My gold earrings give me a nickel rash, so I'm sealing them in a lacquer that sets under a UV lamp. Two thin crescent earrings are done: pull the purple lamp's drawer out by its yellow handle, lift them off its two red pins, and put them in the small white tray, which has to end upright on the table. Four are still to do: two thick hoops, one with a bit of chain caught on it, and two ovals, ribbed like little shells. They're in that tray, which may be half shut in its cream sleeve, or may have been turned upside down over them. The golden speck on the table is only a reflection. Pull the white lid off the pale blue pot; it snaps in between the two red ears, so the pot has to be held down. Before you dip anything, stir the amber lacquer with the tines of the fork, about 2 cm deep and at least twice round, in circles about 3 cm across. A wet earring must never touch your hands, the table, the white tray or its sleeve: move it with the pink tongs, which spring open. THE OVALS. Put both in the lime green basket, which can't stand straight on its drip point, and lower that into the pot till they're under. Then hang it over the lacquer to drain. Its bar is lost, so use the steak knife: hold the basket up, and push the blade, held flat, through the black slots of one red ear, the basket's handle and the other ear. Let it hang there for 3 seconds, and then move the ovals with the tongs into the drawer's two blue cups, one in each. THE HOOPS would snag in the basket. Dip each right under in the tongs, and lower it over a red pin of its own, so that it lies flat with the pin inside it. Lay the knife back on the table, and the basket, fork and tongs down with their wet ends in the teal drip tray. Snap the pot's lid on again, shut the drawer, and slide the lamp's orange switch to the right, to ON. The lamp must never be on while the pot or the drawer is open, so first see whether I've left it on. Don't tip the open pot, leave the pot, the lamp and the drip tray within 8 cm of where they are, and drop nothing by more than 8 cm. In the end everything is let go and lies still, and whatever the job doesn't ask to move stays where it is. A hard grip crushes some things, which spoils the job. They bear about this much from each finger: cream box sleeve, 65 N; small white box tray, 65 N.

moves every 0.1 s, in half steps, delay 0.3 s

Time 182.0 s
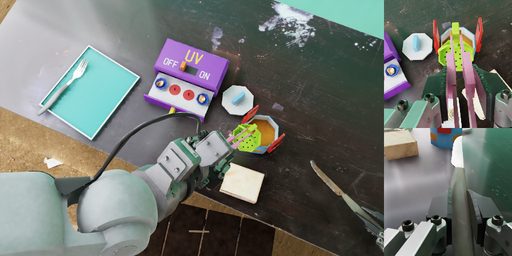C573 R593701264434533567570498571018e620625144 L517666291551574545566501425022e397572244

R523540501497500503490 L433500529494496494490
R521532502 L437500532494496495490
R513526502 L435498541494496495490
R505524503 L434496545494496495490
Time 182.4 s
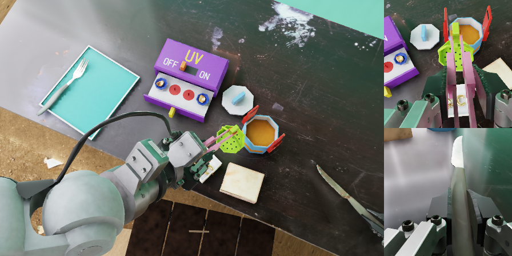C573 R598708263433534566570500571018e619631148 L508666291552573544566498425022e386575239

R501516502 L457498530
R501508502500500500516 L459498529497496497490e471520480
R502502501500502500516 L451498530496498495490
R501502502500502500514 L434496545496494493490
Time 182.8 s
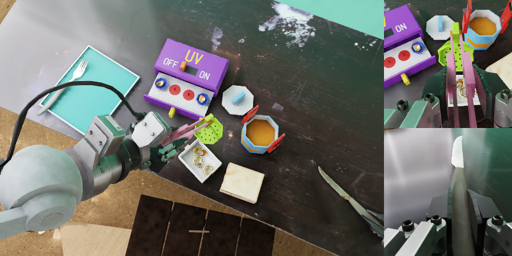C573 R600713263433535566570500571018e618634151 L496666298553574542567493426022e376580232

R500500500500500500505 L459498529
L459498529497498497490
Re496510495 L449498532494500495490
Re498510492 L430500546494494495490
